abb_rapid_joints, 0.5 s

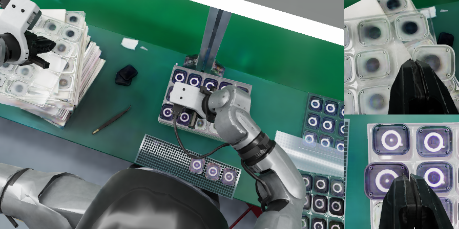R joints -64 -18 54 4 3 54 61, 262 52 73, -6 47 -88, 99 14 1, 3. L joints 39 90 64 1 -67 67 -30, 237 374 200, 59 -5 -81, -6 -100 2, 1. Camera 102 20 720, 20 9 -98, 43 -90 0
T_ROB_R: MoveAbsJ [-64.5,-18.2,53.5,4.3,2.7,53.8,60.9], vmax, fine, tool0;
T_ROB_R: g_MoveTo 2.6;
T_ROB_L: MoveAbsJ [39.3,90.4,64.4,0.7,-67.1,67.5,-29.6], vmax, fine, tool0;
T_ROB_L: g_MoveTo 1.0;

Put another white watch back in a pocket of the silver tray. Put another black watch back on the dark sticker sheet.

T_ROB_R: MoveAbsJ [-62.8,-20.1,53.1,-1.7,3.1,56.6,61.1], vmax, fine, tool0;
T_ROB_R: g_MoveTo 0.0;
T_ROB_L: MoveAbsJ [37.5,84.0,64.3,-11.3,-67.7,63.7,-28.2], vmax, fine, tool0;
T_ROB_L: g_MoveTo 0.0;
